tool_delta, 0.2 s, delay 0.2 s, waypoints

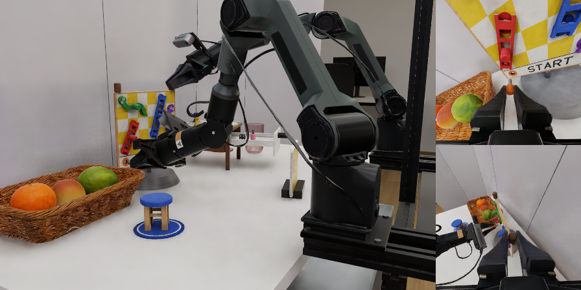R -121 29 1074, -75 48 -45, -51 -1 86, 16. L -189 211 921, -84 40 37, 53 41 74, 14. Camera 282, 0 18 98, 100 0 0

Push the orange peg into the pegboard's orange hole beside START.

R500500500500500499484 L503503502499500501486
